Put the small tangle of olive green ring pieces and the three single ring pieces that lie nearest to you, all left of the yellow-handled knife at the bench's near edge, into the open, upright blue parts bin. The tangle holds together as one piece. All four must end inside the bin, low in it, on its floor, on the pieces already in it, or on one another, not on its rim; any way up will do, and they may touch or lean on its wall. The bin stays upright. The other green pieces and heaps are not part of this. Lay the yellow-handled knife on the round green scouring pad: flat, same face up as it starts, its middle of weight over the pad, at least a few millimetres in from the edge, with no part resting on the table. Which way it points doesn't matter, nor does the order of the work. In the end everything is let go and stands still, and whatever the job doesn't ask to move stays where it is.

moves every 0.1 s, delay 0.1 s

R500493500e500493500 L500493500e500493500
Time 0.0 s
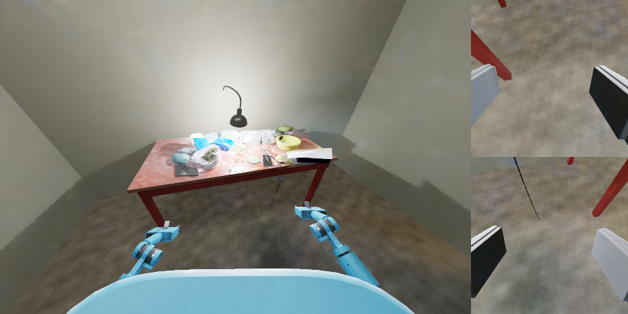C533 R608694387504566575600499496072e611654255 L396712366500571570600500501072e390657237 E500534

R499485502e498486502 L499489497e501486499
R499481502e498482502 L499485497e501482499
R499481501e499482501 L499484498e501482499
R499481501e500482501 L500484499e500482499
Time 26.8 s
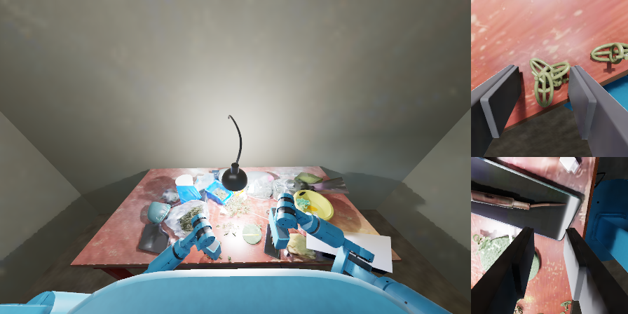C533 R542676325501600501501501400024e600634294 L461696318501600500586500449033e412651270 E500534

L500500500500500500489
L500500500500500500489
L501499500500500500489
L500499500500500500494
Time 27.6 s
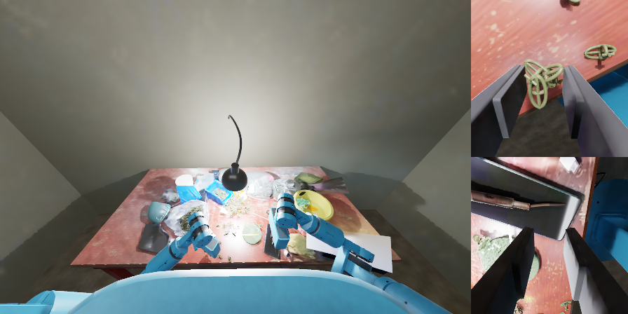C533 R542676325501600501501501400024e600634294 L461686321506600508586499448028e411650272 E500534

L504462544514500492500
L506476559514500492500
L504488565513499493500
L504495567512500493500
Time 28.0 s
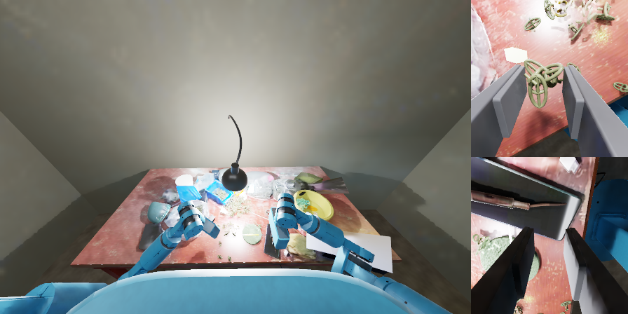C533 R542676325501600501501501400024e600634294 L464674343518594528585500448028e407647279 E500534

L503498567512500493500
L503497567512499493500
L500498566511499494500
L496498566510500494500e486485521
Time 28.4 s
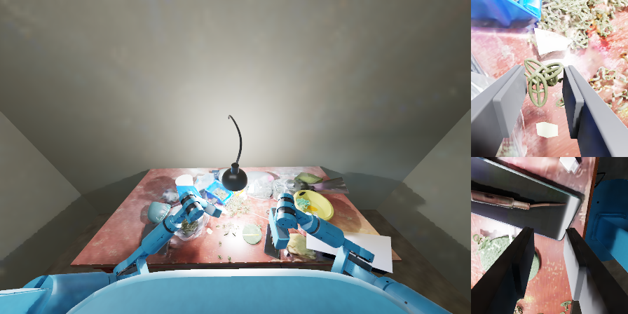C533 R542676325501600501501501400024e600634294 L466673372527585544585500448028e402641288 E500534

L489499565505500497500e488476531
L482499565
L480497564
L479497562
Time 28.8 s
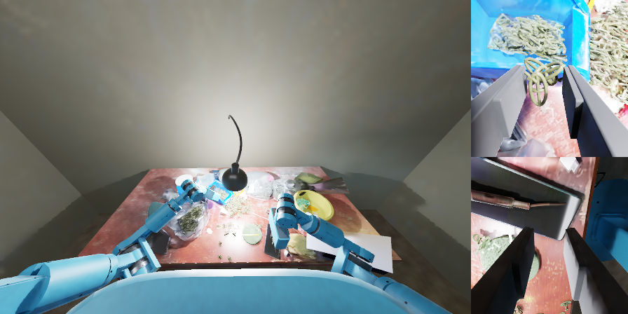C533 R542676325501600501501501400024e600634294 L460674399529583548585500448028e399631300 E500534

L485504550
L491510538
L498520524
L503525516
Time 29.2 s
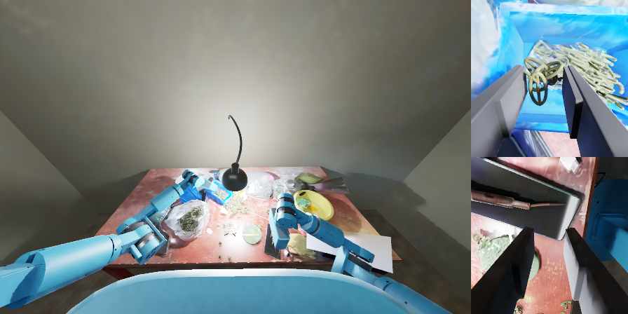C533 R542676325501600501501501400024e600634294 L455678417529582549586501448028e402620310 E500534

L505523509
L505517506
L503509502
L501502500e497498502
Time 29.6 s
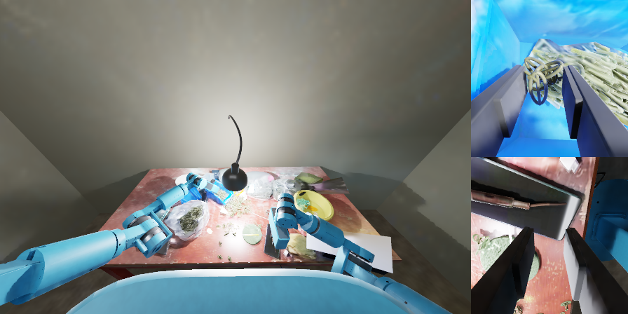C533 R542676325501600501501501400024e600634294 L456687419529583548586501448028e406616312 E500534

Le495499501
hold
hold
hold
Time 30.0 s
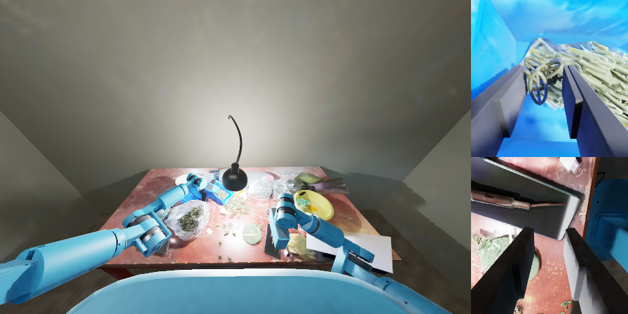C533 R542676325501600501501501400024e600634294 L457687419529583548585500448028e406616313 E500534

L500499500500500500514
L500499500500500500511
L500500500500500500505
hold
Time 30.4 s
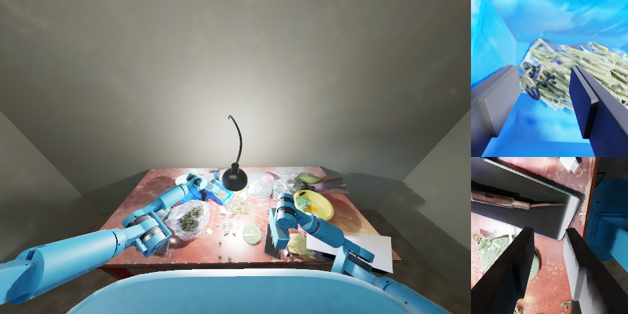C533 R542676325501600501501501400024e600634294 L457687419529583548585500448039e406616313 E500534

hold
hold
L498486496
L495472492
L497468478501500500491
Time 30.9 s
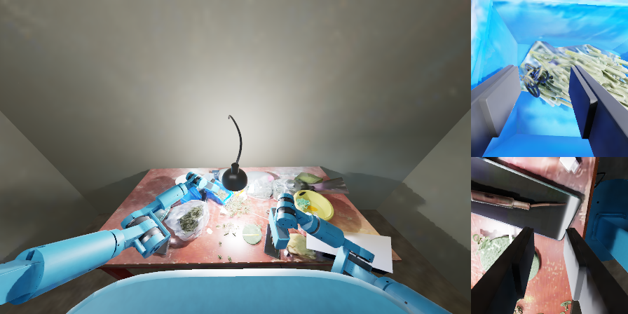C533 R542676325501600501501501400024e600634294 L456680418529583548586500448039e403619311 E500534

L501469465501500500490
L511485449
L519497440
L521503434
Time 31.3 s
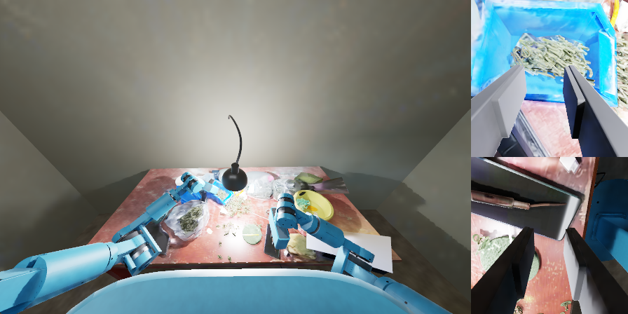C533 R542676325501600501501501400024e600634294 L460672398529582549586500449029e398630301 E500534

L520503434
L517504433492490501500
L514505432484479502500
L516503433481475501500
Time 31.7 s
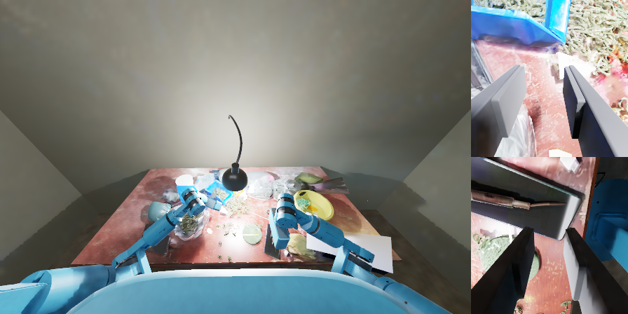C533 R542676325501600501501501400024e600634294 L465674369519589542593497464029e405641288 E500534

L514505432480473501500e544503486
L513510438480473502500e536500488
L510515444481474502500
L510522454483477502500
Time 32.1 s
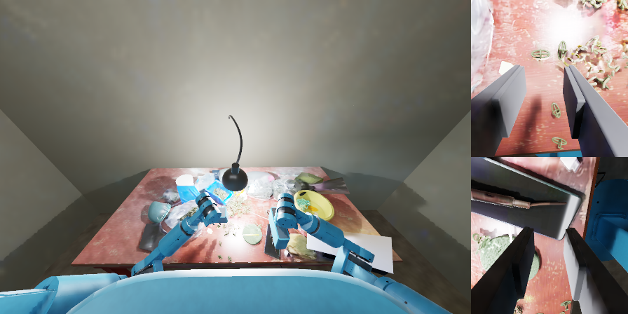C533 R542676325501600501501501400024e600634294 L470679343504598519600495506029e421642283 E500534

L509529463484479501500e515500491
L506525476488485501500e501499501
L502518486493491501500
L501508494497495501500
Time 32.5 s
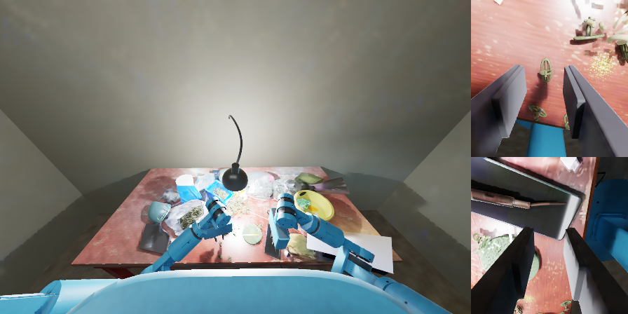C533 R542676325501600501501501400024e600634294 L473689332500600502596499530029e427643279 E500534

L500503498e496499503
Le495499504
hold
hold
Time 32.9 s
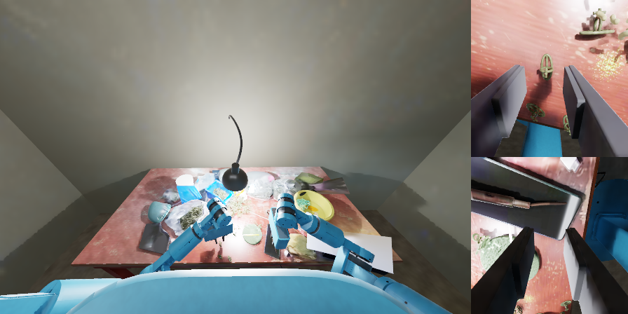C533 R542676325501600501501501400024e600634294 L473689331500600501595500531029e427643279 E500534

hold
L500508499
L500516498499500499500
L499518498e484502505
L500516499e482500508
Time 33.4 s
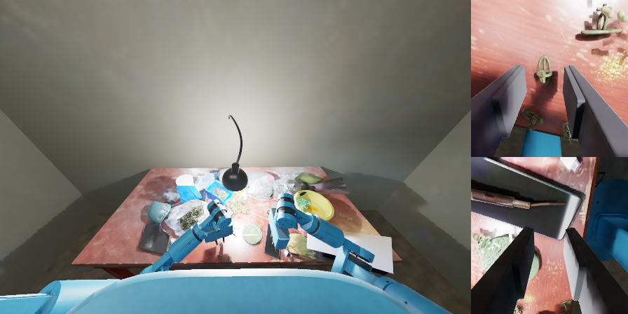C533 R542676325501600501501501400024e600634294 L474695330501600500595499532029e425643279 E500534

L498510501500500501494
L499506500500500500494
L500502500500500500489
L499500500500500500489e494499504
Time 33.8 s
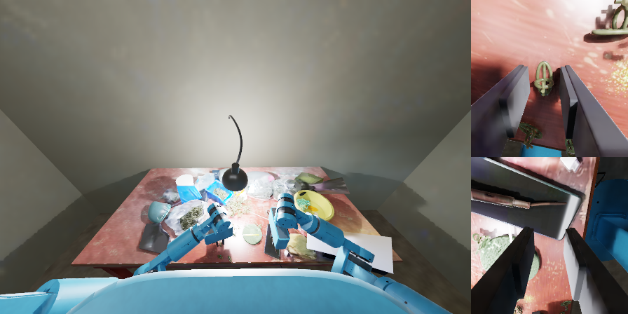C533 R542676325501600501501501400024e600634294 L473698331501600500595499532018e421643281 E500534

L500500500500500500490e494499504
L499500500500500500492
L500499500500500500493
L500500500500500500495
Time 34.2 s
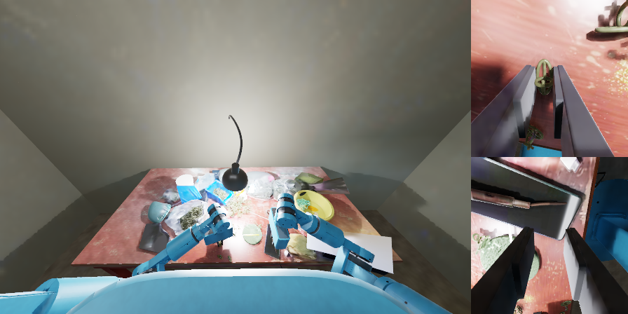C533 R542676325501600501501501400024e600634294 L473698331501600500595499532013e420643282 E500534

L500486502504505499495
L500472505508510499504
L498458514513517499500
L497448522517523498500
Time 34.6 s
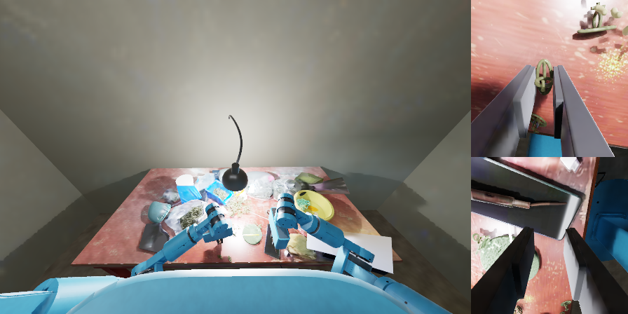C533 R542676325501600501501501400024e600634294 L473687333503599510599495517013e415642285 E500534

L493459541519525498500
L490473556520526498500
L486485564519525499500e466493512
L486494566517523499500e470497505
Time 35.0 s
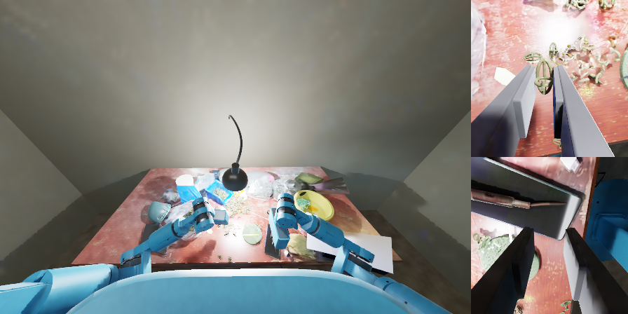C533 R542676325501600501501501400024e600634294 L470674355515592536596494474013e402638293 E500534

L487499564516521498500
L486498566516521498500
L486499566510512500500e487483517
L487499566503503501500e509478524
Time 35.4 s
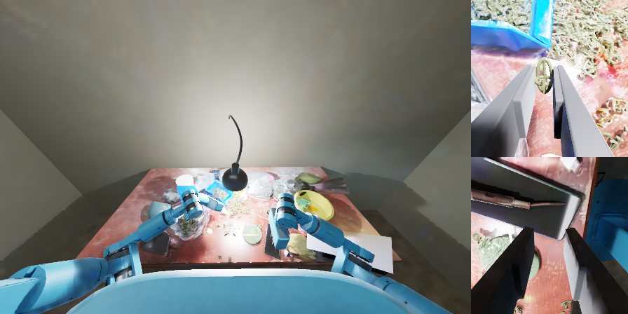C533 R542676325501600501501501400024e600634294 L464674383528583548586501448013e392632299 E500534

L495497564
L494496565
L497504552
L500510540
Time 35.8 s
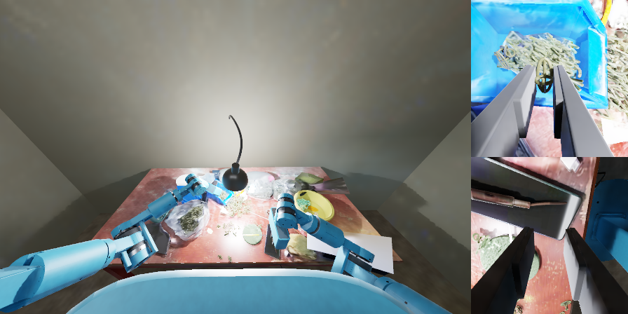C533 R542676325501600501501501400024e600634294 L462674409529582548585501448013e398622309 E500534

L503519525
L506523516
L505523509
L505518506
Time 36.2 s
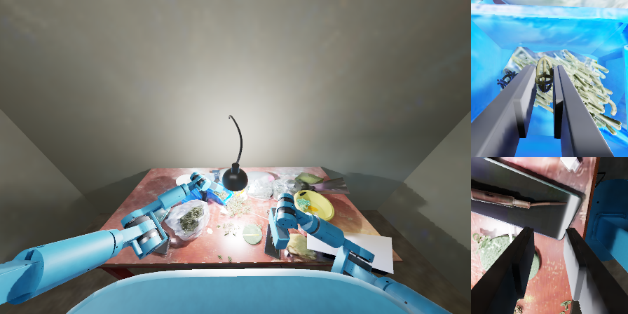C533 R542676325501600501501501400024e600634294 L464684416529583548585501448013e405615313 E500534

L503510503
L501502500
hold
hold
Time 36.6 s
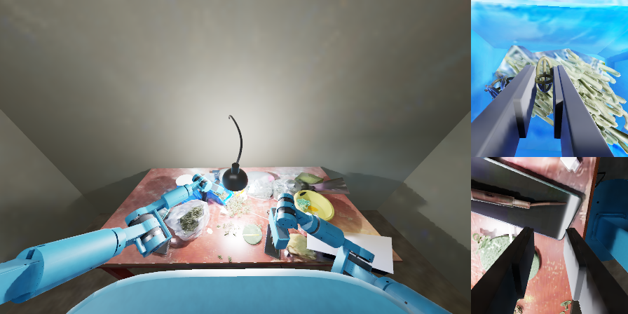C533 R542676325501600501501501400024e600634294 L465686417529583548585501448013e408614314 E500534

hold
hold
L500499500500500500517
L500499500500500500517
L500500500500500500510
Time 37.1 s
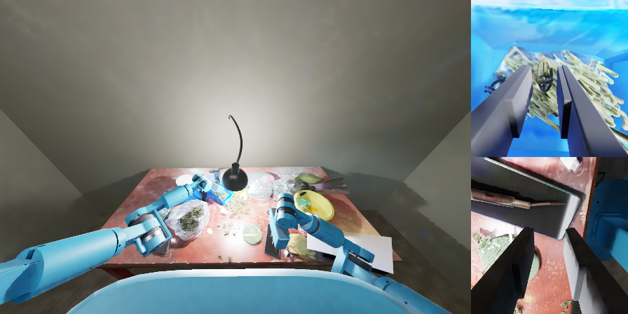C533 R542676325501600501501501400024e600634294 L465686417529583548585501448029e408614314 E500534

hold
hold
hold
L498486496
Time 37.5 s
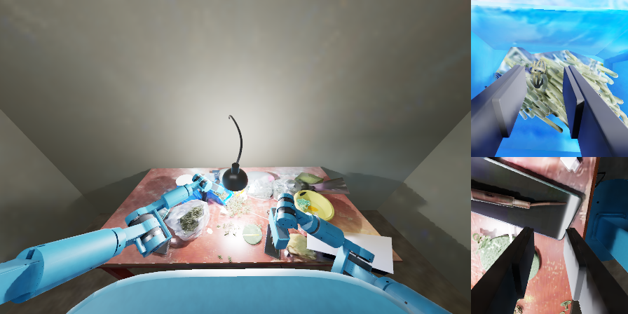C533 R542676325501600501501501400024e600634294 L465686417529583548585501448029e406615314 E500534

L495473492
L494469477
L496470463
L501485447
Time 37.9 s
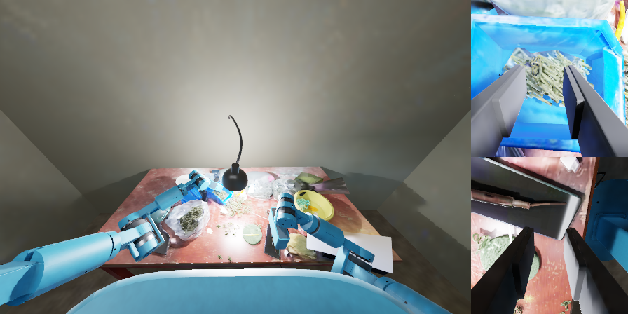C533 R542676325501600501501501400024e600634294 L464673408529583548585500448029e399621309 E500534

L507497437
L509504432500502500500
L509503432500504501500
L508504432497518508500
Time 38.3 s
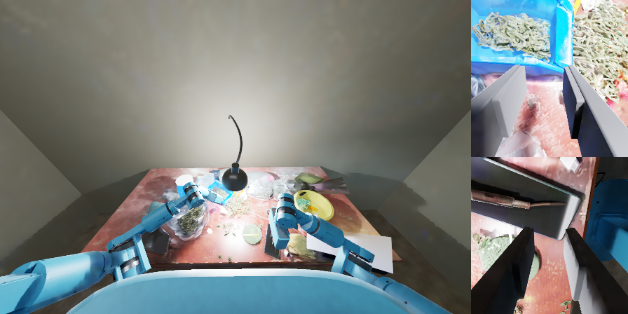C533 R542676325501600501501501400024e600634294 L467673380530583548584501446029e392633299 E500534

L509505433495533514500e493503496
L508502436495536516500e501500500
L510503435495536515500
L509503436496537515500
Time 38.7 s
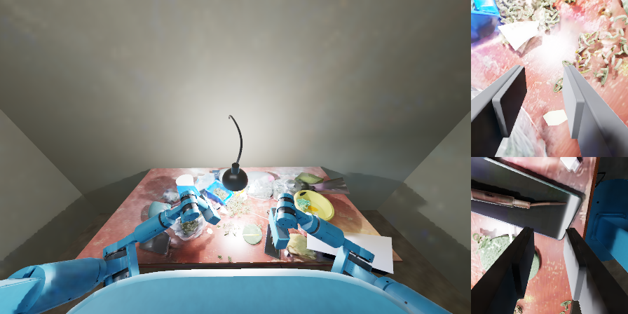C533 R542676325501600501501501400024e600634294 L471675351528593525544511411029e391635296 E500534

L507503436495536516500e521502500
L507508442495535515500e531508494
L511514445495534513500
L507522456496530513500
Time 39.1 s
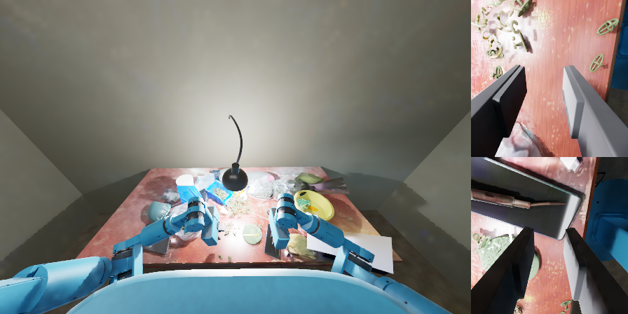C533 R542676325501600501501501400024e600634294 L473679326514599507490508401029e399636296 E500534

L505528466497527512500e533518477
L504524477497519509500e528519474
L504518483497512505500
L501508493499506502500
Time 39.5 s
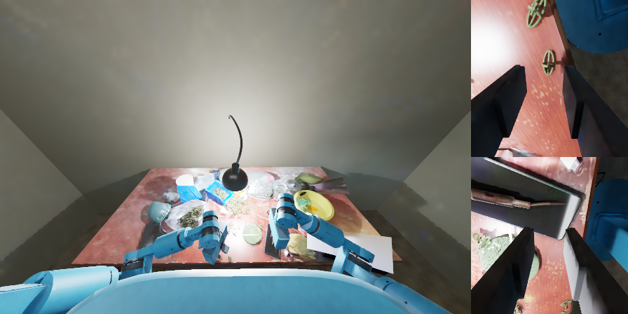C533 R542676325501600501501501400024e600634294 L474689315501600500459501409029e408640290 E500534

L500502498e504503494
Le504503495
hold
hold
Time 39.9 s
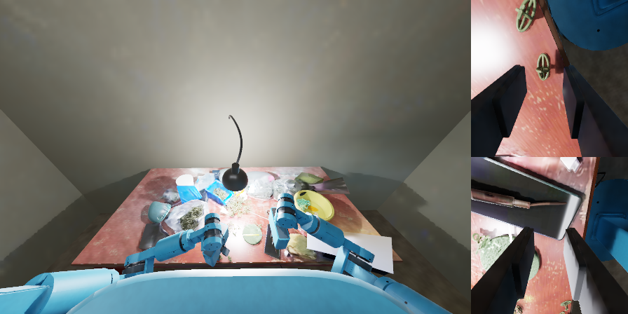C533 R542676325501600501501501400024e600634294 L475690315501600500458500409029e409641289 E500534

hold
L500507502
L500515504500499501500
L499517503e508511482
L500516501e510514476
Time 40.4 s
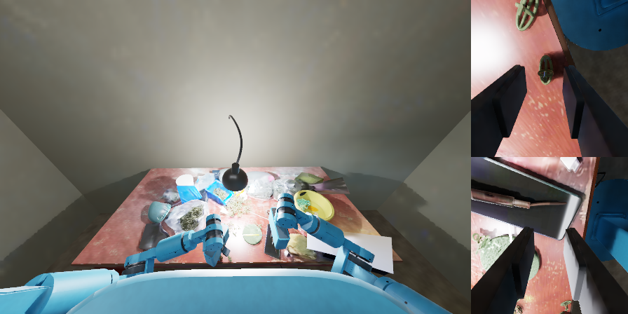C533 R542676325501600501501501400024e600634294 L474694317500600501458501409029e410642287 E500534

L502512497499500499494
L500506498500500500494
L499502500500500500489e506505489
L500500500500500500489e506504490
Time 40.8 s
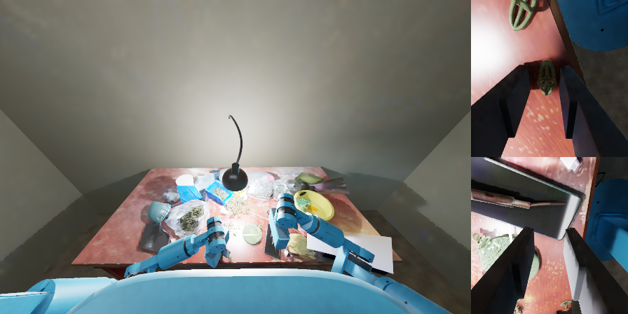C533 R542676325501600501501501400024e600634294 L474698316500600501458501409018e412645282 E500534

L501500498500499500490
L500500500500500500492
L500500500500500500493
L500500500500500500495
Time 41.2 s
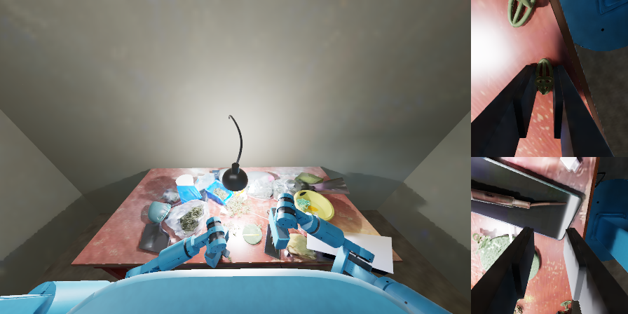C533 R542676325501600501501501400024e600634294 L474698316500600500459501409013e413646280 E500534

L500486502501493497495
L500472505502486494504
L500459513503478490500
L500450520504471486500e511504488
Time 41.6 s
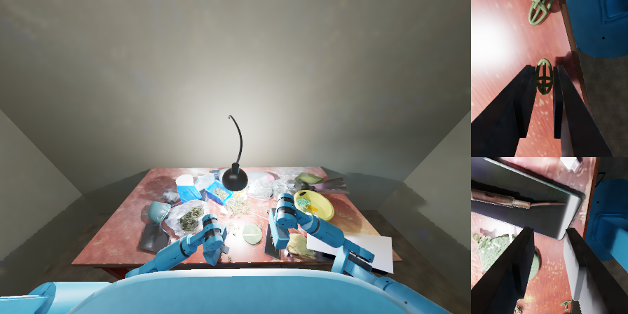C533 R542676325501600501501501400024e600634294 L474687319508600504477506403013e414647278 E500534

L497460536505467484500e508502492
L496473549505465484500
L492485559504466485500
L492494564504468486500e488496510
